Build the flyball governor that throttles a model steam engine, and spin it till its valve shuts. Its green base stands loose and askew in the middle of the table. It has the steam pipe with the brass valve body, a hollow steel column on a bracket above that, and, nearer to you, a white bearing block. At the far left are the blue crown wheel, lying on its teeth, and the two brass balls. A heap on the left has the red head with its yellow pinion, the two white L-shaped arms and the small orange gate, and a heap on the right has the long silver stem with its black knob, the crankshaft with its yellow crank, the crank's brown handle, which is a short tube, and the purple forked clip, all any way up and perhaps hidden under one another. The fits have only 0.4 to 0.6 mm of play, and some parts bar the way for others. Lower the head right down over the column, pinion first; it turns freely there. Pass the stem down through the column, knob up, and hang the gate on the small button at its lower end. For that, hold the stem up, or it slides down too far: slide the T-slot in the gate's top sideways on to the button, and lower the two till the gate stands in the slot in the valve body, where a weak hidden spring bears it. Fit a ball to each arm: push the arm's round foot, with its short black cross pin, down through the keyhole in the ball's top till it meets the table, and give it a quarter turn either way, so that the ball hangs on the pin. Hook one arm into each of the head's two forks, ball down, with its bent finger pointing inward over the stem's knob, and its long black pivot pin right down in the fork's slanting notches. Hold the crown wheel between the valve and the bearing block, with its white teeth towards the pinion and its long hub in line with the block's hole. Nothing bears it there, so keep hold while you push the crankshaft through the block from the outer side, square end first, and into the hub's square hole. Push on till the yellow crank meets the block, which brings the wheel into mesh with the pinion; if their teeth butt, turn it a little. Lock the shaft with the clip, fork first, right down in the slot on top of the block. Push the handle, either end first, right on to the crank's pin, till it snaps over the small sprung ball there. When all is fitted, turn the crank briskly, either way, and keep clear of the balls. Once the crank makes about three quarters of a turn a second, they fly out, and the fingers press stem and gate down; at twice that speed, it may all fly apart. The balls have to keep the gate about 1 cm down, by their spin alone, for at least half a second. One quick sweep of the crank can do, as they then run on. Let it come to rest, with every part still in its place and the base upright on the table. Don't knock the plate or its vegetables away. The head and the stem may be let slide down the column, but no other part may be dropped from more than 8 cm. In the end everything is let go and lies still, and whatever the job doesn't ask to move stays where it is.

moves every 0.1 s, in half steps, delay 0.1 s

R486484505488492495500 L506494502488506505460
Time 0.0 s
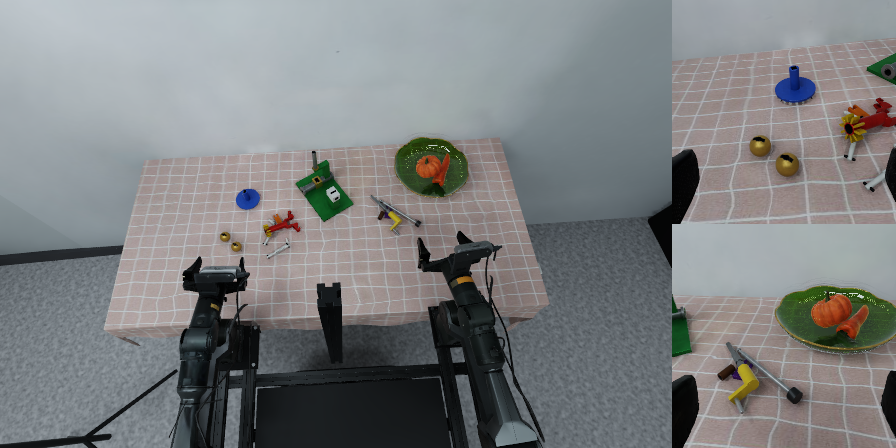C562 R566712351483526595598501518100 L425714337496536593600509501100

R471470510479484488500 L512488505475512510460
R456456521471474484500 L515482509465516515460
R446452528469468482500 L517478513461518517470
R441456538471466484500 L517482519458518519483
R438460543475466486500 L516484525458518521494
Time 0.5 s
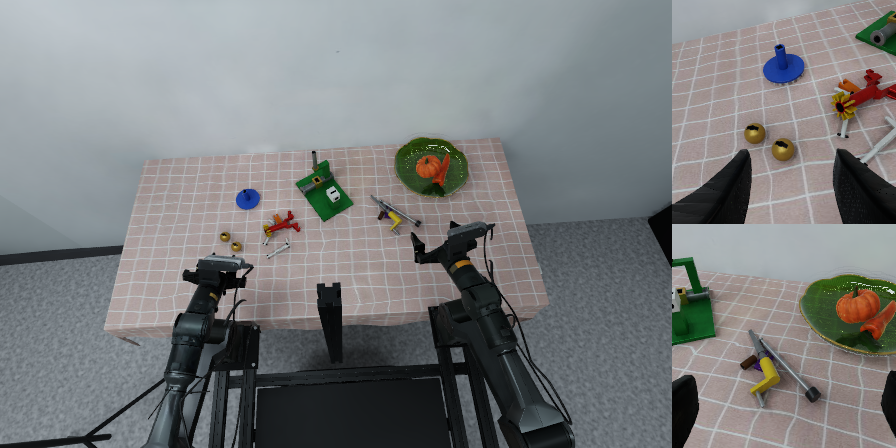C562 R557704354472544585594496533100 L428711339500556583598517488038

R440470544479466488500 L518488531460518525500
R457480533487472493500 L512492523473514518500
R455478537488472495500 L512494525473512516500
R446478544488470497500 L516498531468514520500
R440476554488468497500 L521500540464518523500
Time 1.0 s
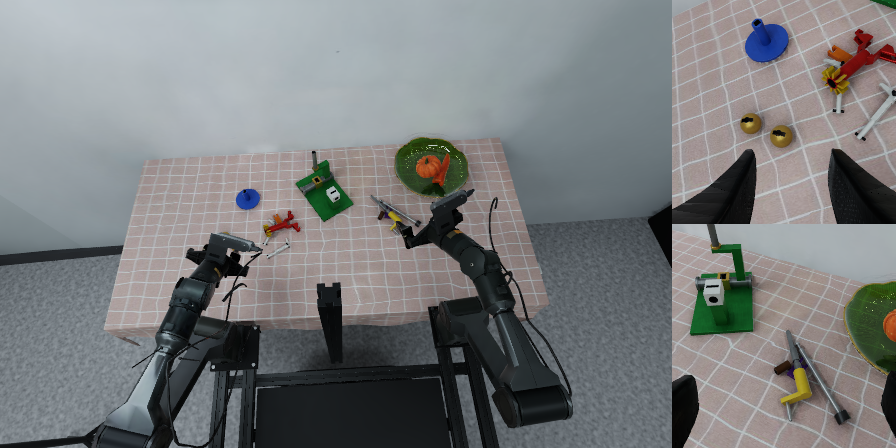C562 R547698362459555573586497551100 L430709344499573568592527472037

R435480557490466497500 L527504546464518527500
R433482557492466499500 L526508548464520529500
R433488559494466502500 L528516550463518531500
R433490559496468504500 L530520552465518531500
R433492561498468504500 L534528553467520534500
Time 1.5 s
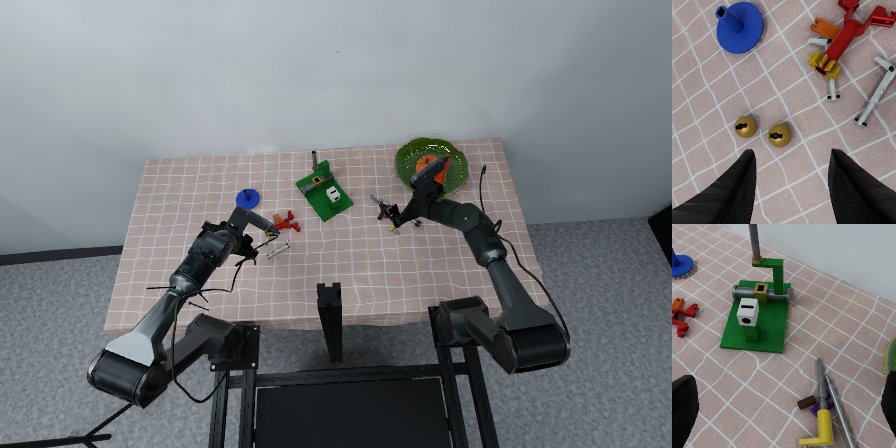C562 R535695374445559559573501568100 L436712355491588548581534452037

R433496561498470506500 L536532553467520534500
R433498561502470506500 L538538553467520534500
R435500561501470508500 L540542551469520536500
R435504563503472508500 L542550547471520538500
R435506563505472510500 L543554543473520538500
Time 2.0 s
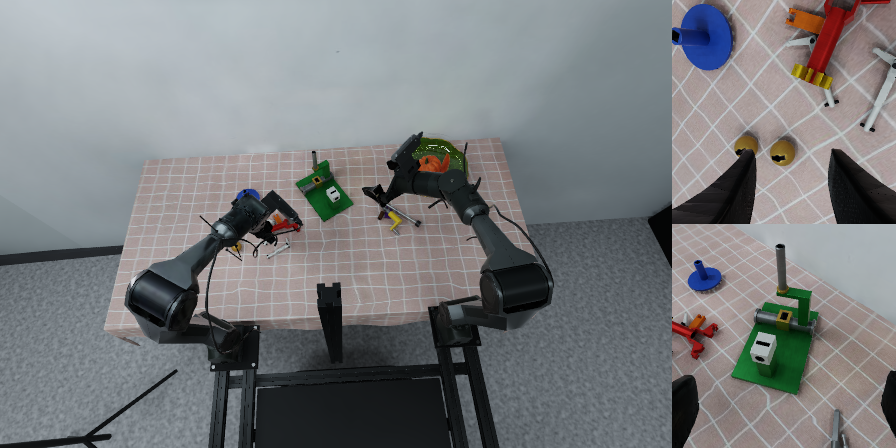C562 R523695388433556548560503580100 L445720366475592530564539433037

R437510563507474511500 L541558539475518538500
R439512562507476511500 L539558535477518536500
R457508541505482508500 L526540522484512525500
R461510535505484508500 L523536516486510523500
R463510533507484509500 L521534514488510521500
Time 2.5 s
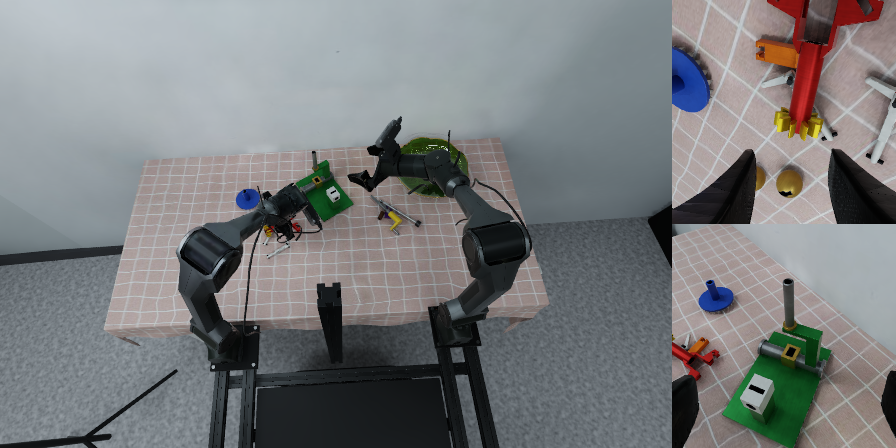C562 R514697400424551541550503587100 L453731373460589521548540422037

R463510535507486509500 L521536512488510521500
R470508526506488506500 L515528507491508517500
R474508520506490506500 L508522507493506513500
R477506516504490506500 L502518504495504512500
R479506514504490506500 L500518504495502510500
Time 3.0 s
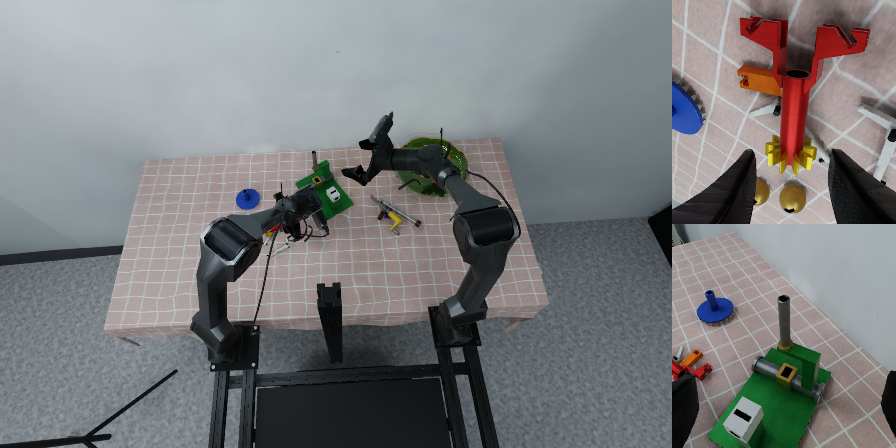C562 R509700406420546539545502589100 L456737375452586518540540417037

R481506513504492506500 L498516504495502508500
R481506511504492506500 L498514504497502508500
R481504513504492504500 L498514504497502508500
R481504513504492504500 L500516504497502508500
R483502507504492504500 L502512502498502506500
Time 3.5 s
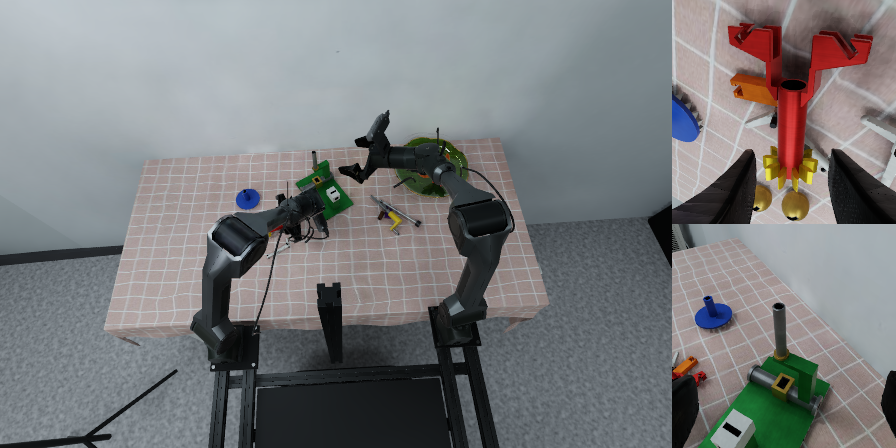C562 R507701409419544538542501591100 L456741376449585517537539416037

R488502501502494504500 L502506502
R490500499500494504500
R490500497
R490500497
R492500497
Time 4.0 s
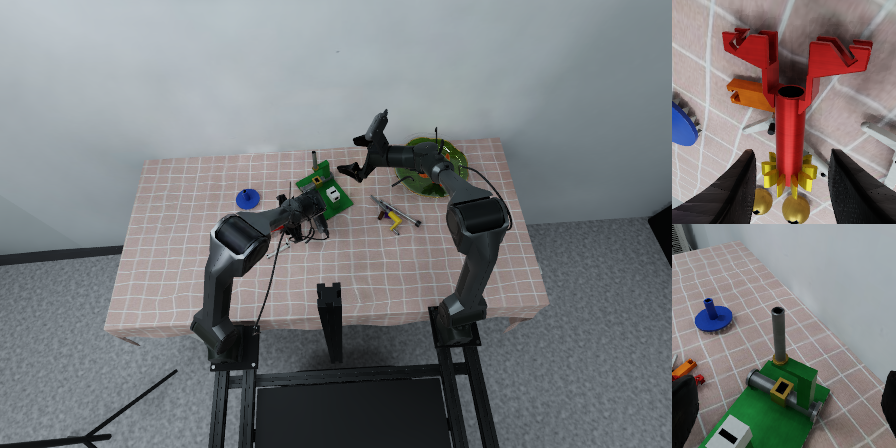C562 R506701410417543537541501591100 L456742376449584517536539416037

R494500498
R496500500
hold
hold
hold
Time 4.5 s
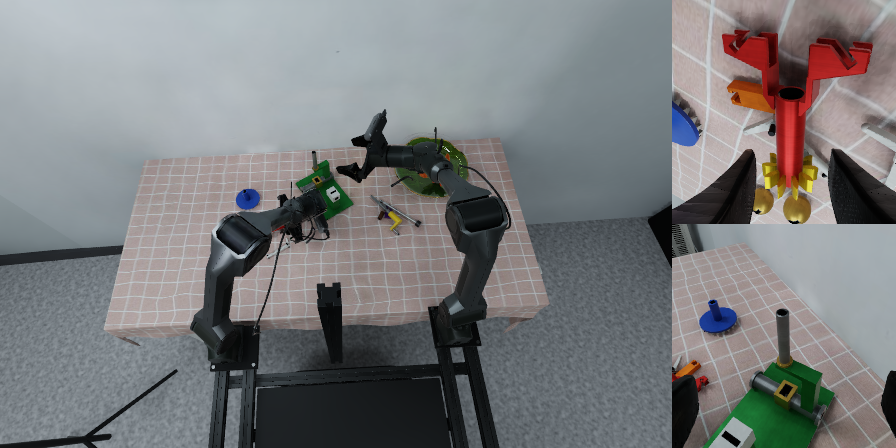C562 R506701410417542535540502592100 L456742376448584517536539415037

hold
L494512502500500498500
L488522505
L485528507502502496500
L485530507
L486526505
L488524505
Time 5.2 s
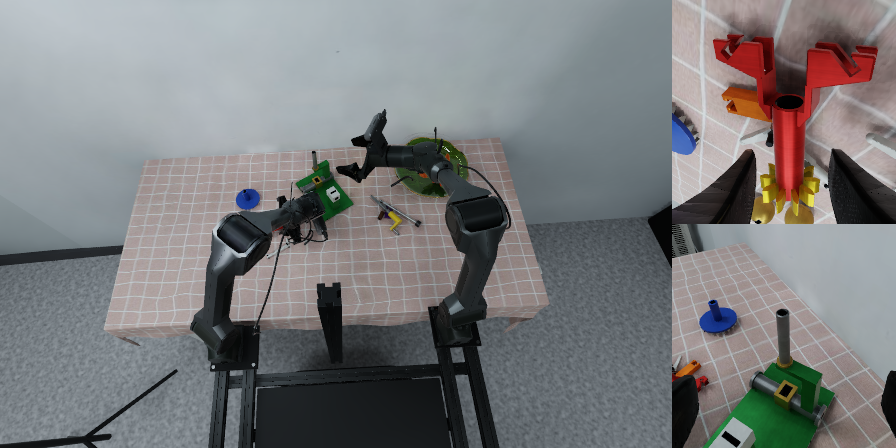C562 R506701410416542535540502592100 L454745377449584519534540415037

L488522505
L488522505
L486522503
L488520501
L492514501
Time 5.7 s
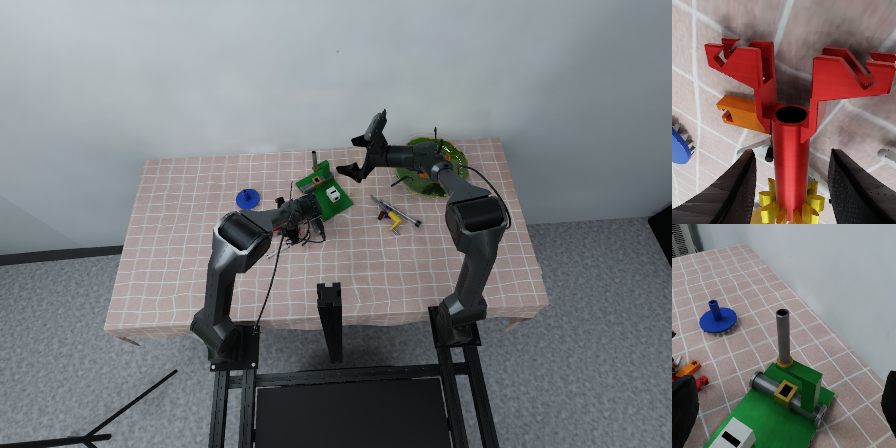C562 R506701410416542535540502592100 L453748377449584519534540415037

L494510502
L494508500
L496508500
L496508500
L496506500
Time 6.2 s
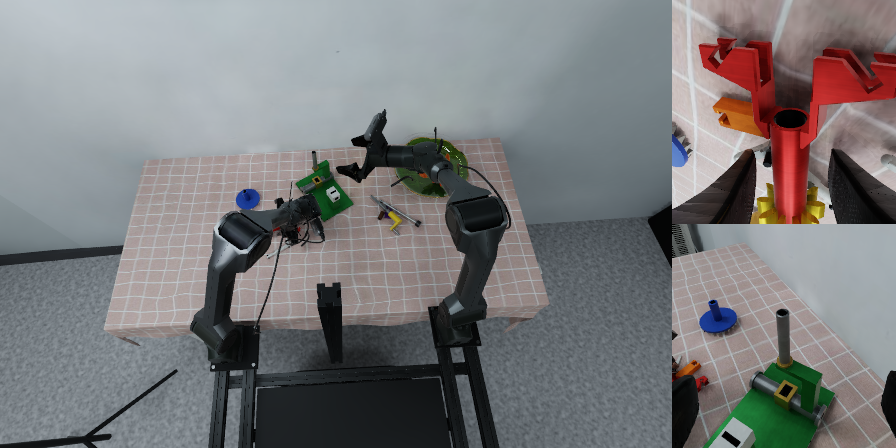C562 R506701410416542535540502592100 L452749377449584519535540415037

L496504500
hold
hold
hold
hold
L500500500500500500463
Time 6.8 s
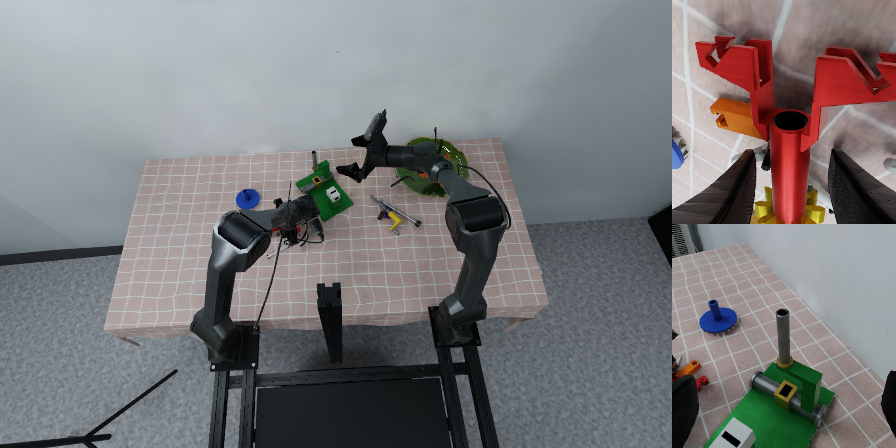C562 R506701410416542535540502592100 L452749377450584519535540415037

L500498500500500500463
L500500500500500500478
L502500500500500500479
L500500500500500500478
L500498500
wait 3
L506486496
L512474495
L512452495
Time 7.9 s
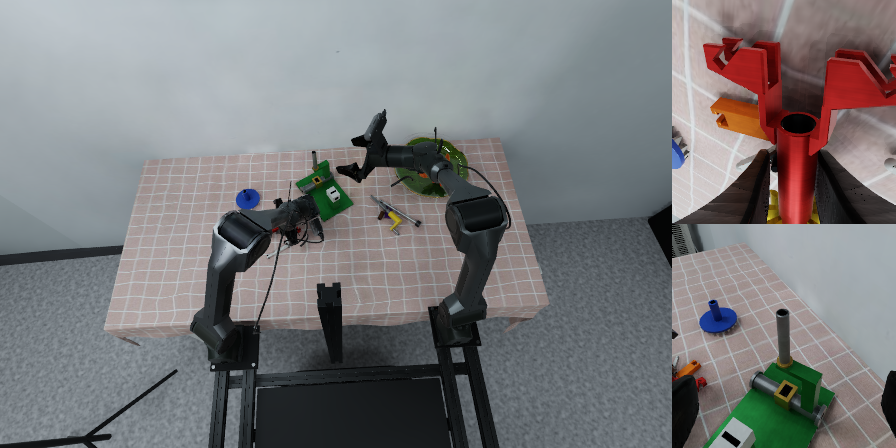C562 R506701410416542535540502592100 L452749377450584518535540415022

L512432495
L512420497
L512418497
L510440497
L508464497
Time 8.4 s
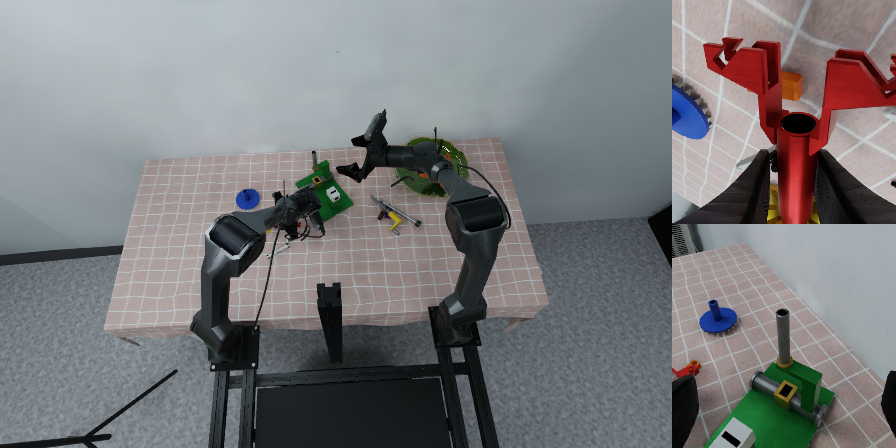C562 R506701410416542535540502592100 L453737377449584518536540416022

L506480496
L506486496
L506486498
L506486498
L506488498
L504492500
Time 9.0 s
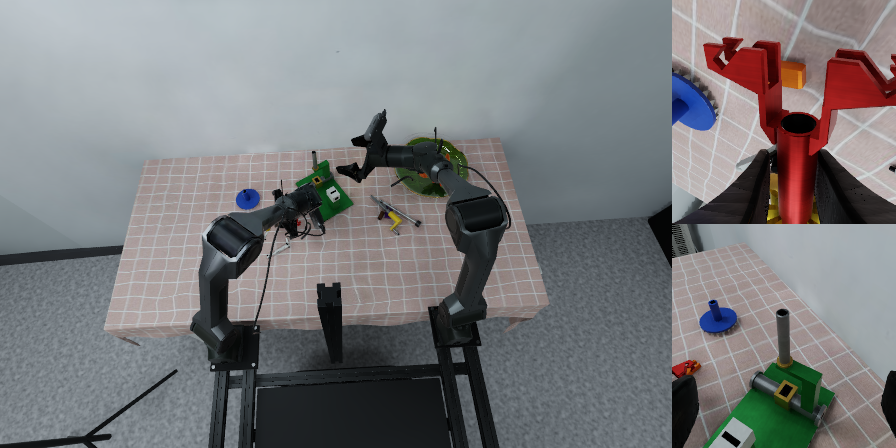C562 R506701410416542535540502592100 L453736377449584518536540415022

L502496500
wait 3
L496522502
L492540503
L492542503
L490548505
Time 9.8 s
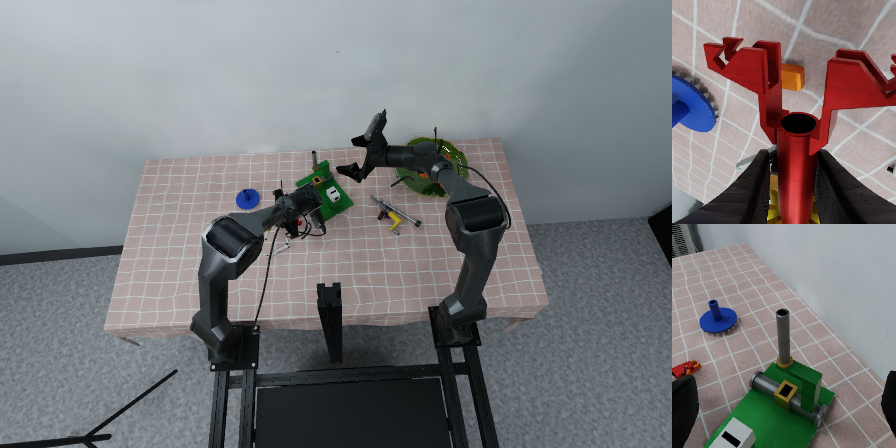C562 R506701410416542535540502592100 L454738377450585518535539415022

L490548505
L488546505
L486544505
L486536505
L488532503
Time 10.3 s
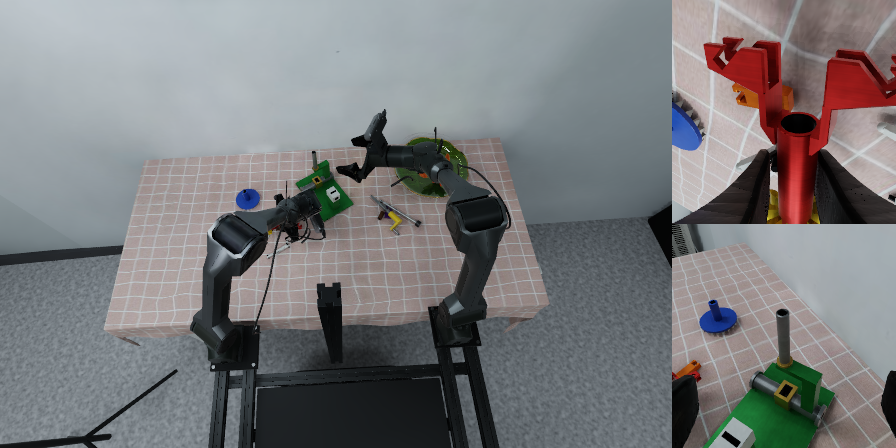C562 R506701410416542535540502592100 L453743377450585519535540415022

L490530501
L492528501
L492530501
L492530501
L490528499
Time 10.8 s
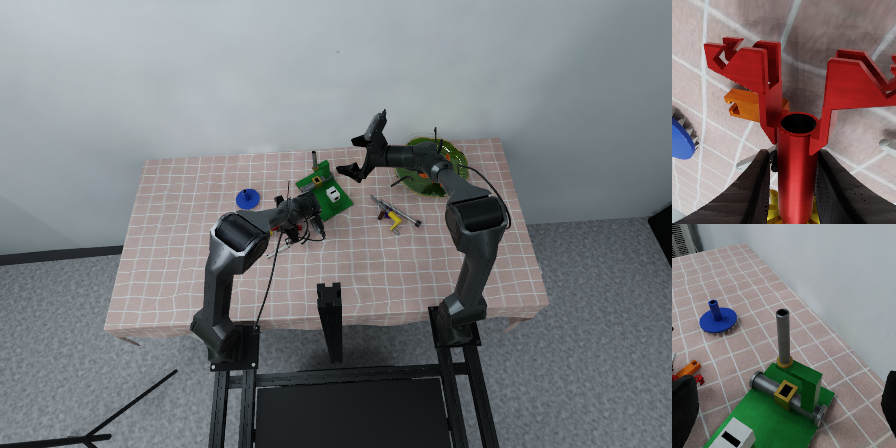C562 R506701410416542535540502592100 L453746377450585519535540415022

L490522499
L490518499
L492516501
L492516499
L492516499
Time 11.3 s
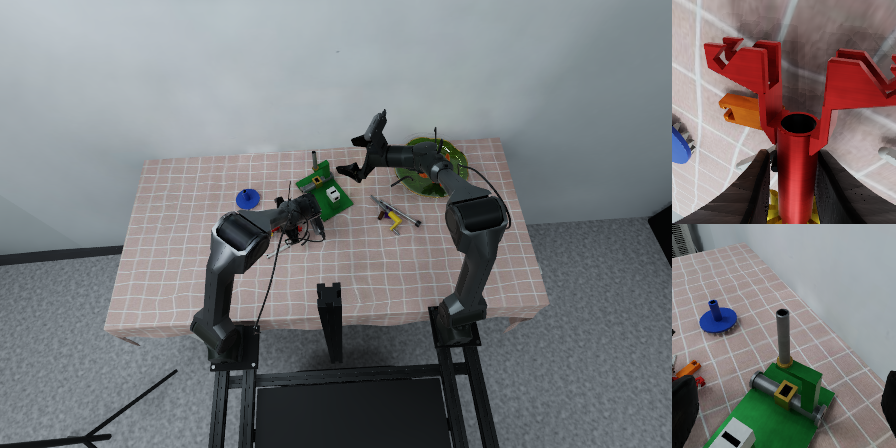C562 R506701410416542535540502592100 L453747377450585519535540415022

L492512499
L494508500
L498504500
hold
hold
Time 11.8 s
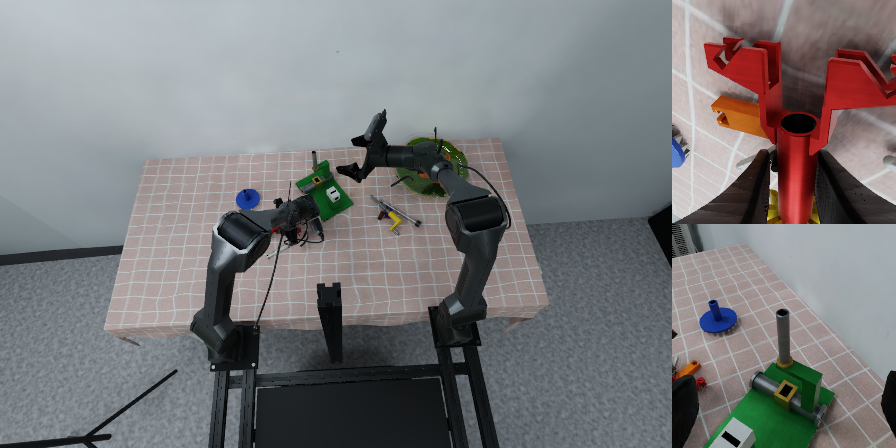C562 R506701410416542535540502592100 L452749377450584519535540415022

hold
L500500500500500500515
L500500500500500500515
L500500500500500500513
hold
hold
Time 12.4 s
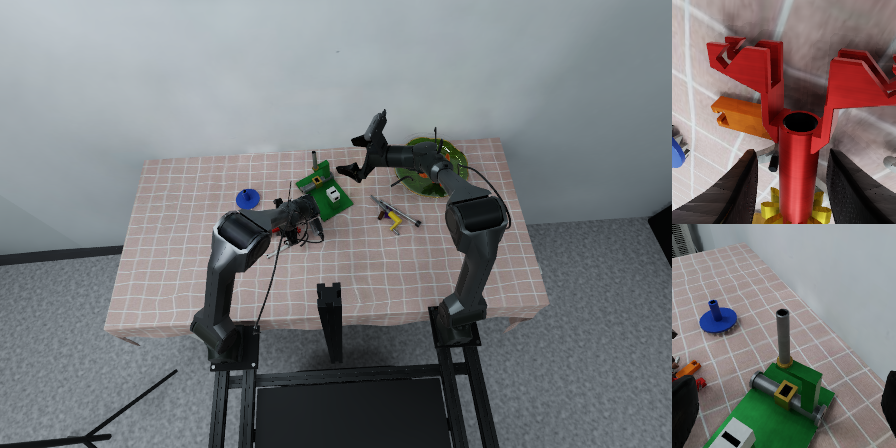C562 R506701410416542535540502592100 L452749377450584519535540415035

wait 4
L510482497
L523466492
L531452488
L537440487
L529454488
L517470491
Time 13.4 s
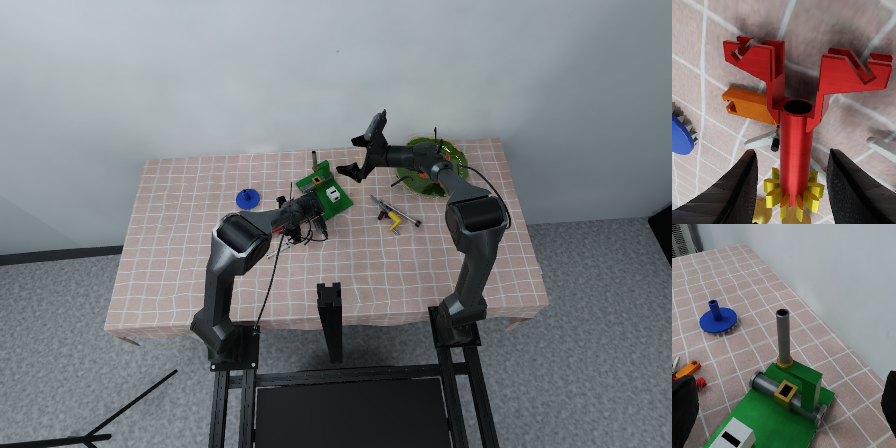C562 R506701410416542535540502592100 L455744376449584519536540416035

L508484495
L506488496
L506488498
L506488498
L506490498
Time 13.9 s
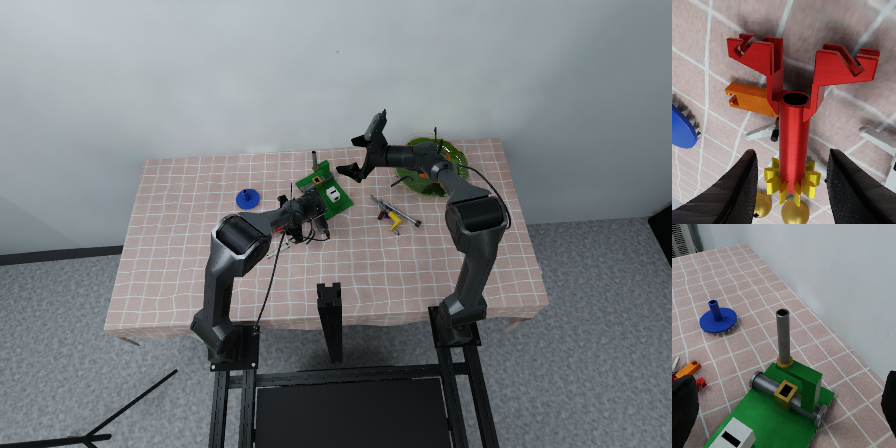C562 R506701410416542535540502592100 L456742376449584518536540416035

L504492498
L502496498
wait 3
L496514504
L491526507500502498500
L489534509
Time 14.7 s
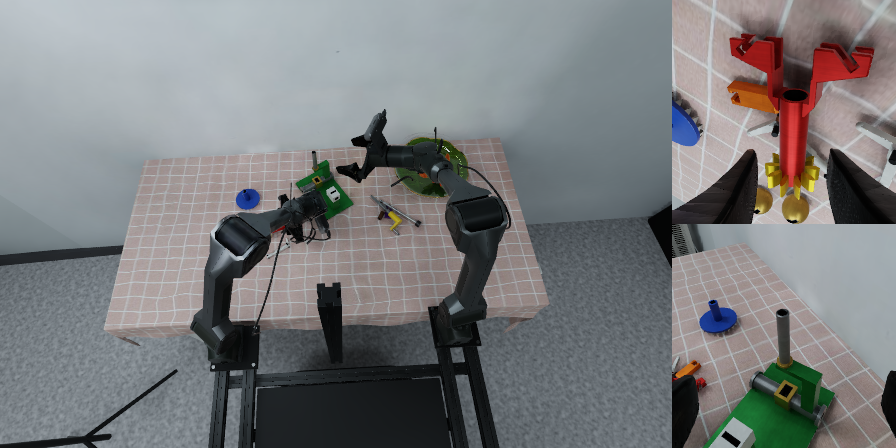C562 R506701410416542535540502592100 L457741376450584519536540416035

L489538509
L485536507
L483534507
L481532507
L481532507
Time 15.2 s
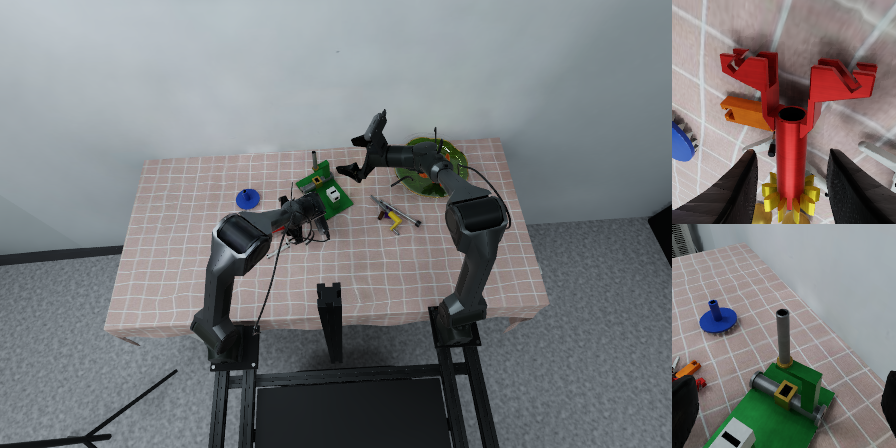C562 R506701410416542535540502592100 L456745377451585519535539415035

L482530505
L484526503
L488522503
L490518501
L490516501
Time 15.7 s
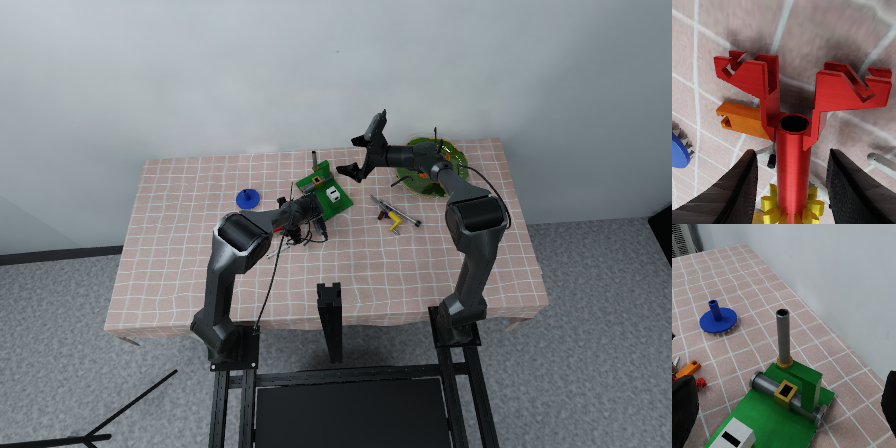C562 R506701410416542535540502592100 L455747377451585519535539415035

L492516501
L492516501
L492512501
L494508500
L498504500
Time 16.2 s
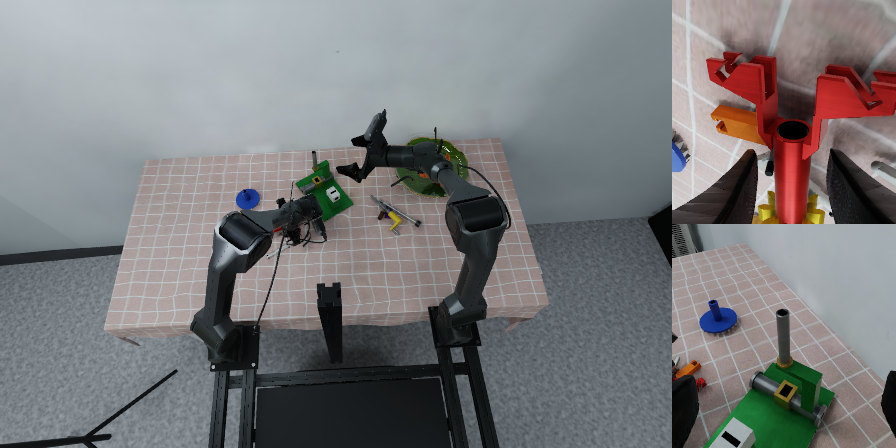C562 R506701410416542535540502592100 L454749377450585519535539415035

hold
hold
hold
hold
L500498500500500500464
L500498500500500500464
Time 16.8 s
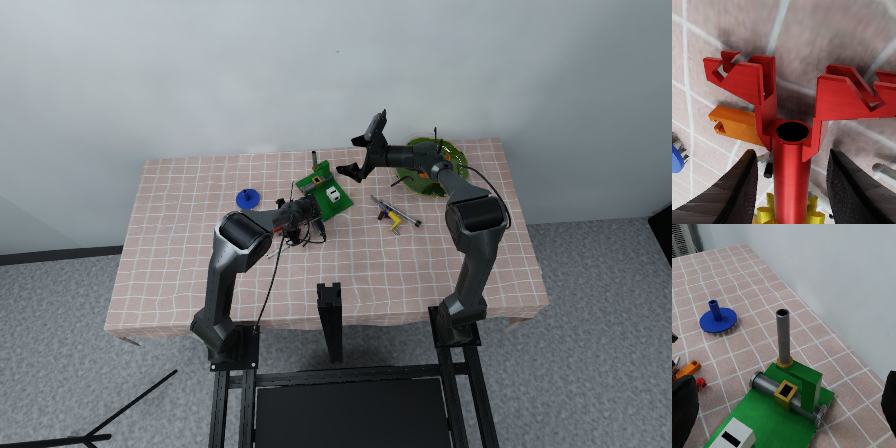C562 R506701410416542535540502592100 L454749377450585519535539415022

L500500500500500500478
L500500500500500500482
L500500500500500500482
L500500500500500500482
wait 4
L506486496
L512472495
L512452495
L512432495
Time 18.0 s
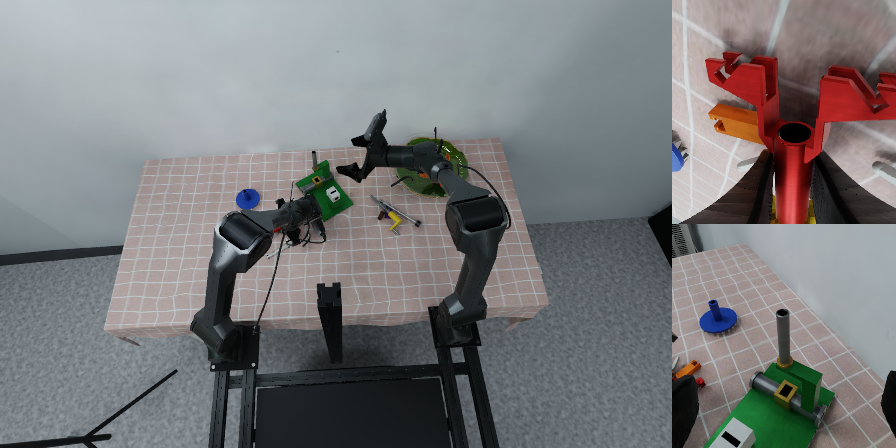C562 R506701410416542535540502592100 L454748377450585518535539415019

L512420497
L512416495
L508440495
L506462494
L506480496
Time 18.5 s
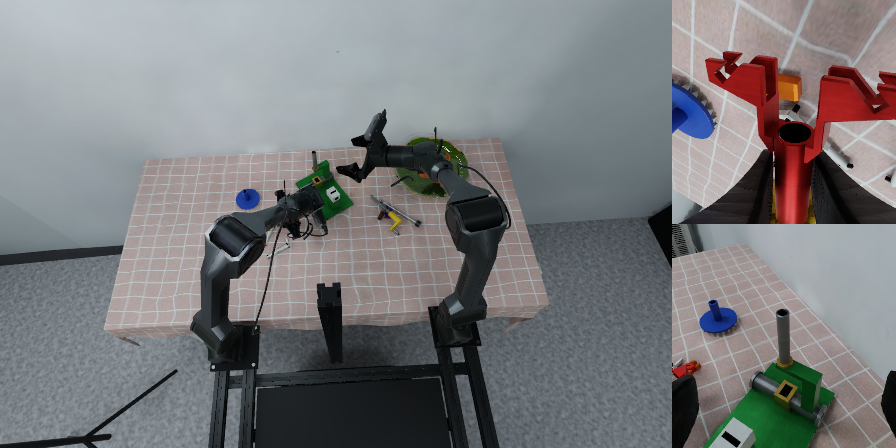C562 R506701410416542535540502592100 L455737377450584519536540416019

L506486496
L506486498
L506486498
L506486498
L504490498
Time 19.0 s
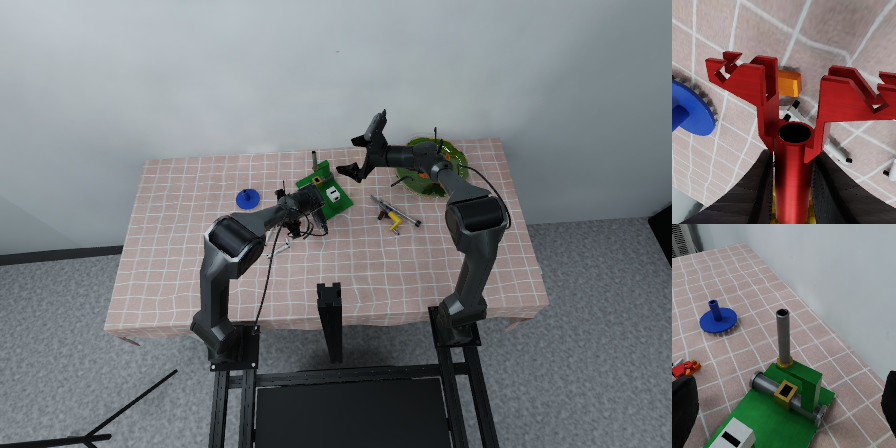C562 R506701410416542535540502592100 L455736377450585519535540415019

L502496498
hold
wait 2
L499494516513502493490
L500486532523502484490
L502480546534502477490
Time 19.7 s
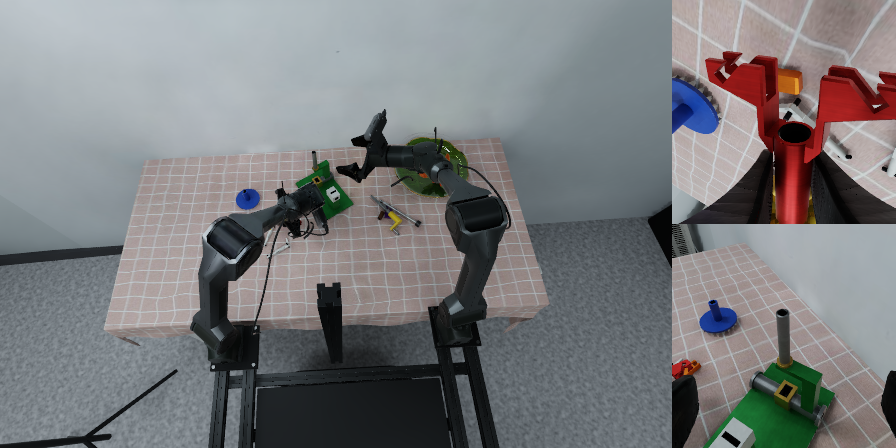C562 R506701410416542535540502592100 L456734377452585522535542416019

L504476554540502471490
L505474561542500469490
L507474563543500467490
L513472567541500465490
L517470569541502465490
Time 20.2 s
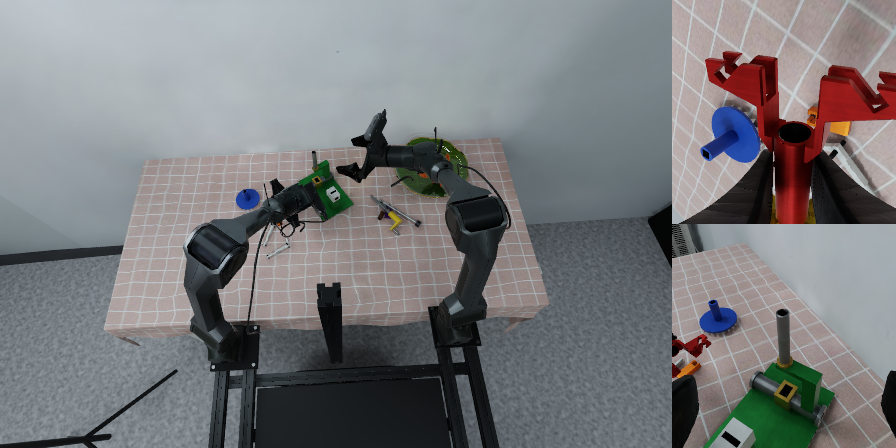C562 R506701410416542535540502592100 L458728388470584545545554429019

L521466570539502463490
L525464570537504463490
L527460570535504461490
L529456568535506459490
L529452564533508456490
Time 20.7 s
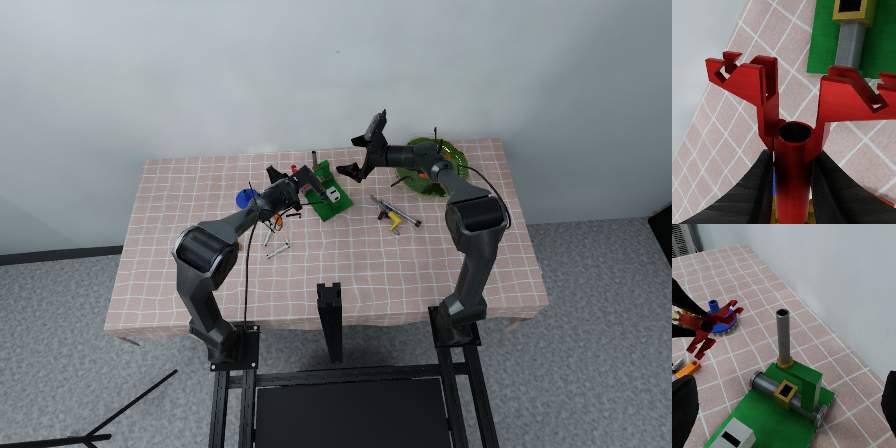C562 R506701410416542535540502592100 L462721400488576564557558441019

L531450561531510456490
L534446557529512456490
L536444553527514456490
L537438547526518454490
L539434543524520452490
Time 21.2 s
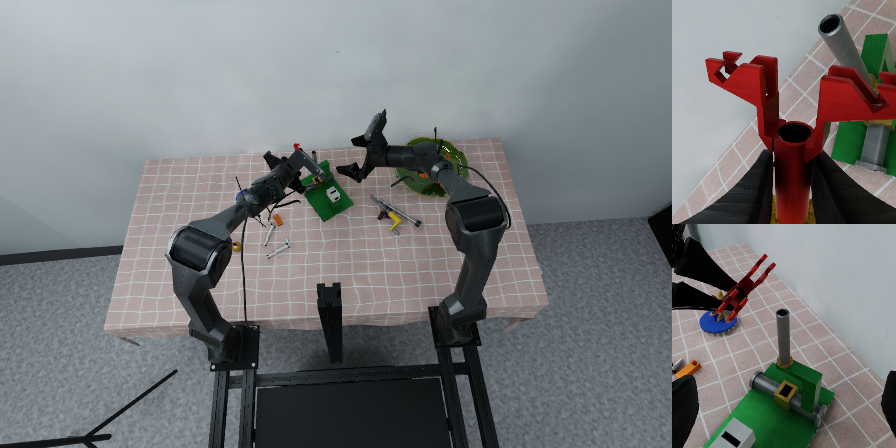C562 R506701410416542535540502592100 L467712412512562577569551448019

L539430537522522452490
L540428531520524451490
L538432523516528453490
L539436517514530453490
L539444509508532454490
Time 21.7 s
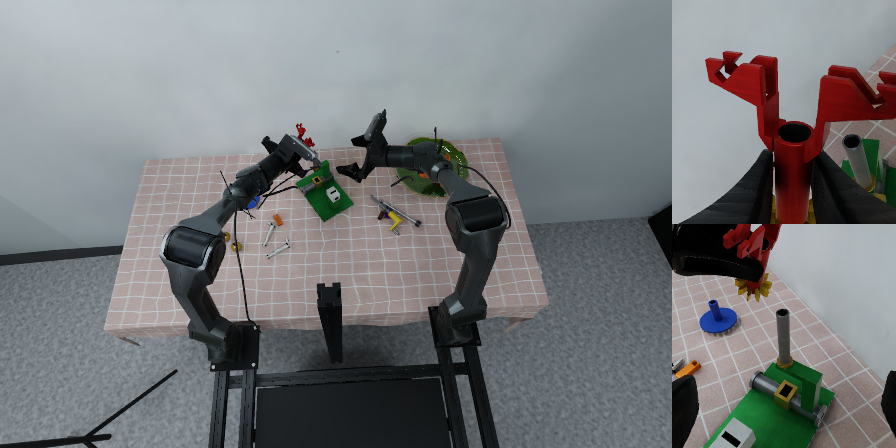C562 R506701410416542535540502592100 L474698419542541581575535444019

L538450503503536456490
L534456497499538458490
L533460490497540460490
L533470492493542463490
L531478494491544465490
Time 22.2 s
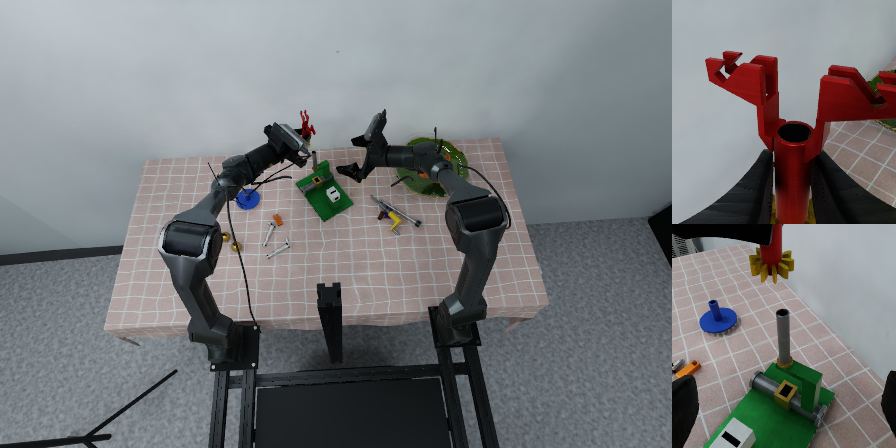C562 R506701410416542535540502592100 L481688420568526569567517428019

L526498496486546469490
L520514496484548473490
L513526493487534481490
L505528490491520487490
L503524492494510494490
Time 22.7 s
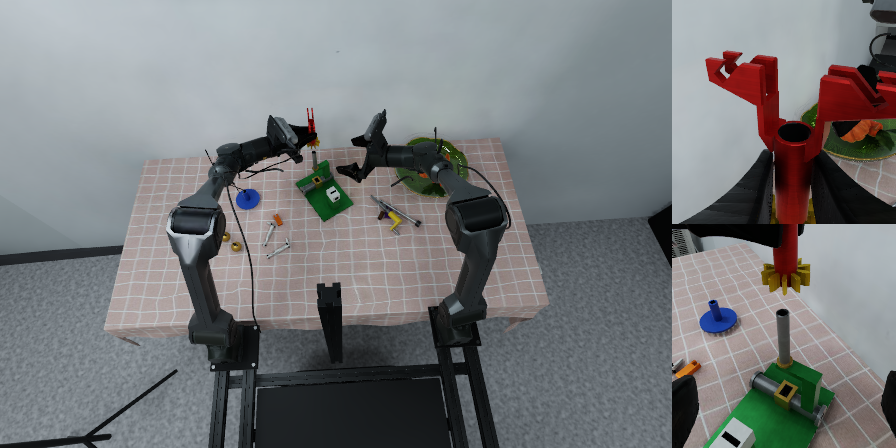C562 R506701410416542535540502592100 L485690420585518549549502413019

L500520496496506494490
L498520496498506494490
L498522496498506494490
L498524496496504494490
L496518496496504494490
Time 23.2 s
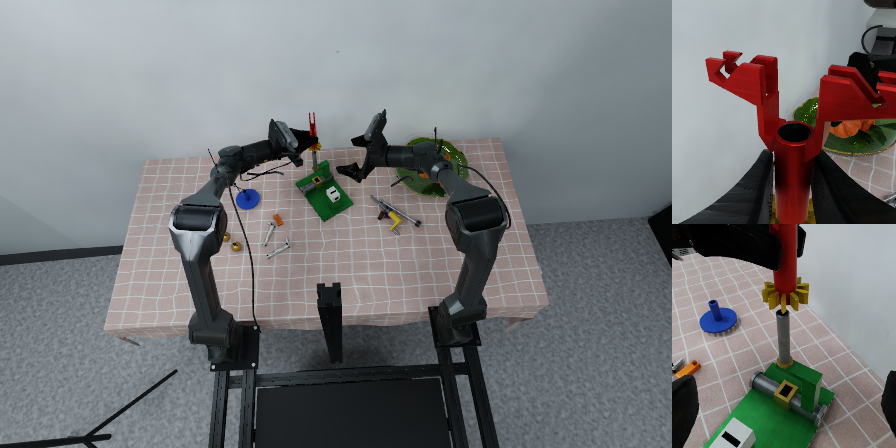C562 R506701410416542535540502592100 L485694420586518547547502412019

L496512496496502494490
L496508496496502494490
L496506496496502494490
L496506496496502494490
L496506496496502496490
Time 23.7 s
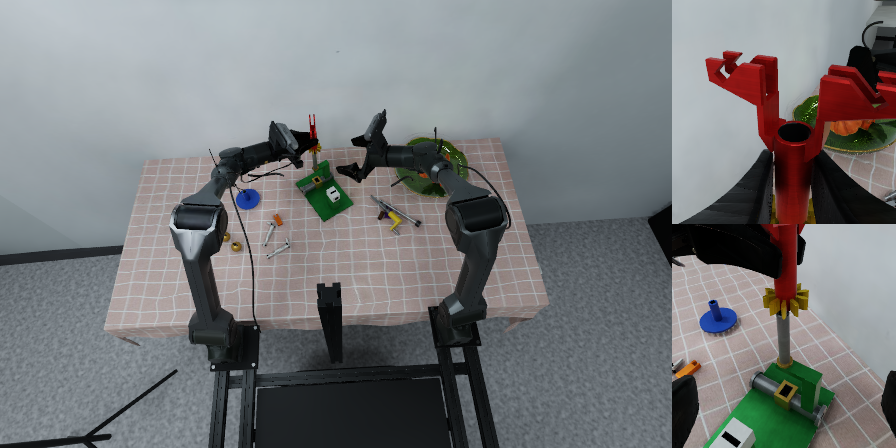C562 R506701410416542535540502592100 L485694420587518547547502412019

L496506498496502496490
L498504498
hold
hold
hold
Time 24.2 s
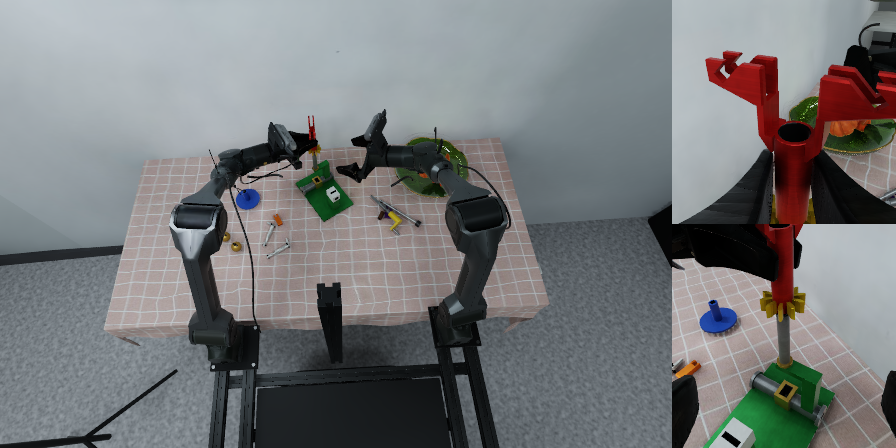C562 R506701410416542535540502592100 L485695419587517546546500411019

hold
L498502500
L496504500
L496504500
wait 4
L500502500500500500509
L498504500
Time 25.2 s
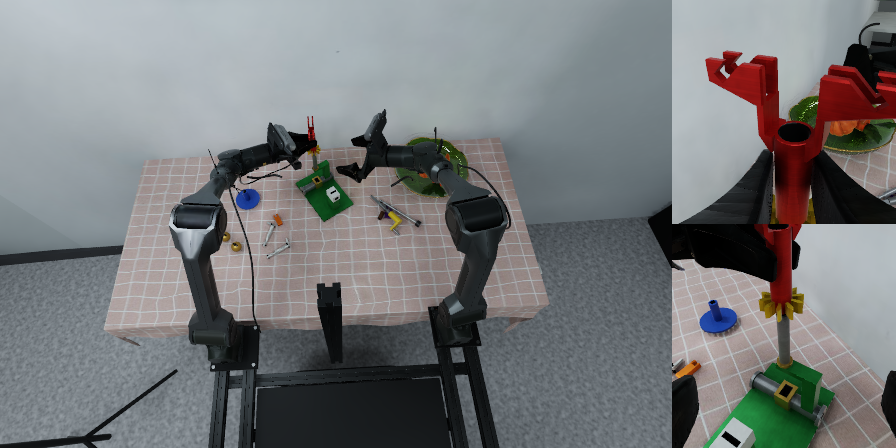C562 R506701410416542535540502592100 L484696419587517546547499411019

L500504500
L500506500
L500504502
L500504500
L500504500
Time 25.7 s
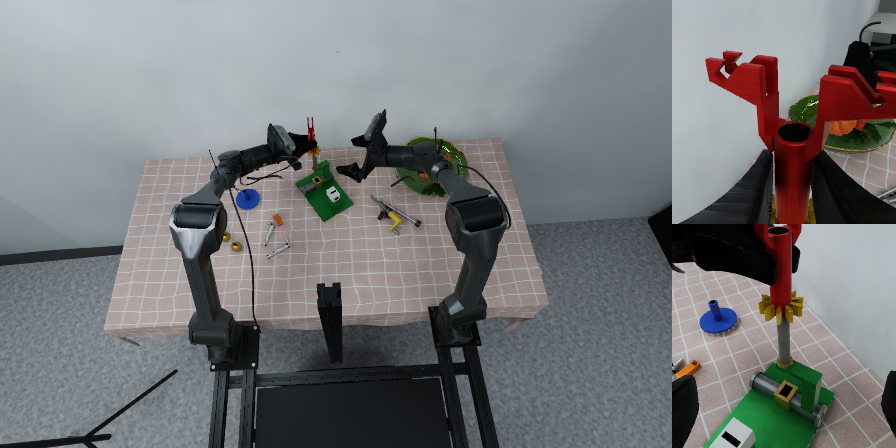C562 R506701410416542535540502592100 L484697419587517546547498412019

L500504500
L500508500
L500510500
L500510500
L500512500
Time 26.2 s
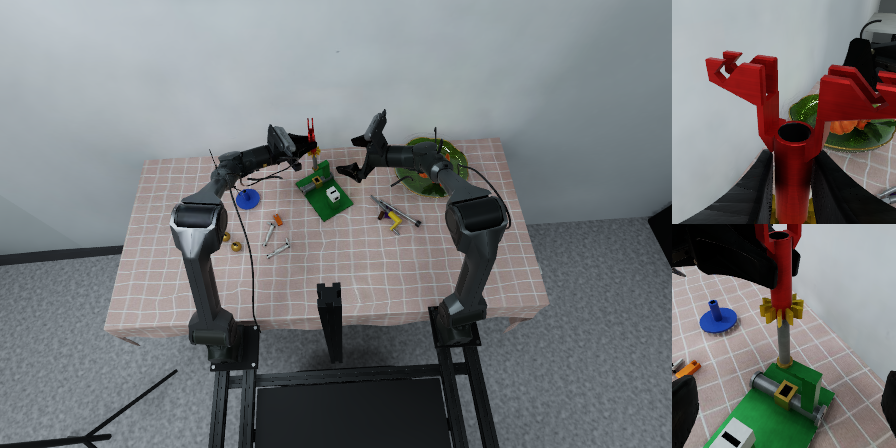C562 R506701410416542535540502592100 L484698419587516546547499412019

L500514500
L500512500
L500508500
L500504498
hold
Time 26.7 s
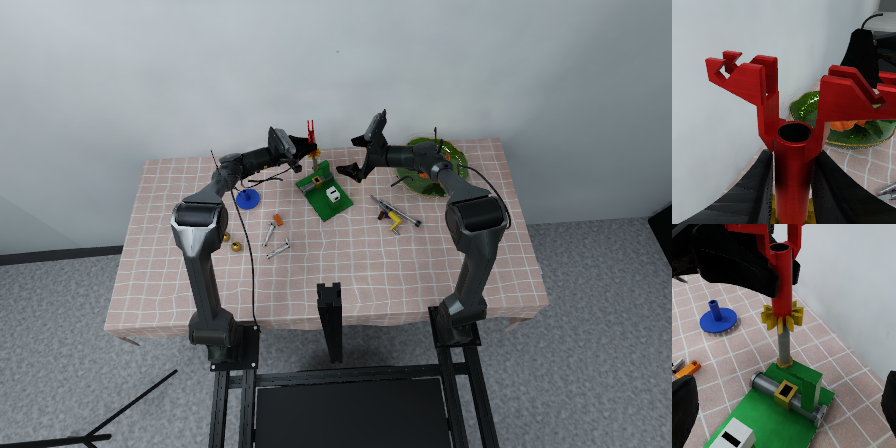C562 R506701410416542535540502592100 L484699419587517546547499412019

hold
hold
hold
L502526500
L504544500
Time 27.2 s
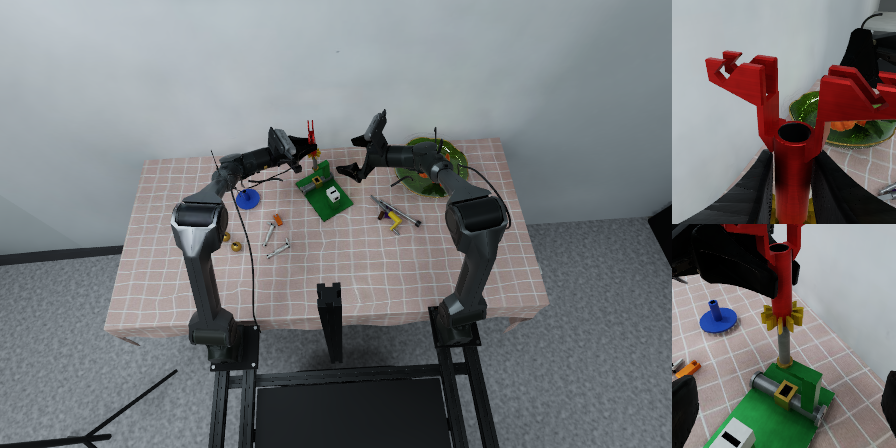C562 R506701410416542535540502592100 L484700419587516546547499412019

L504550498
L504546498
L504544498
L506542498498502504500
L506536498
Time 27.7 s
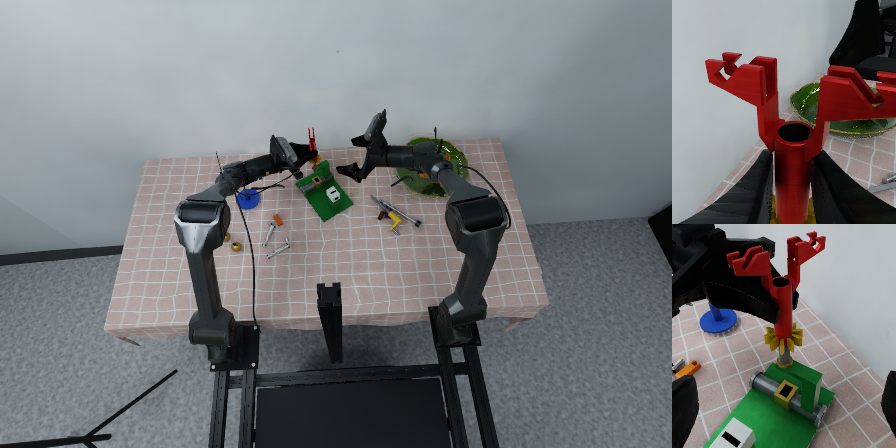C562 R506701410416542535540502592100 L484708419587517546547499412019

L506528498
L506522498
L506520498
L506520498
L506516498
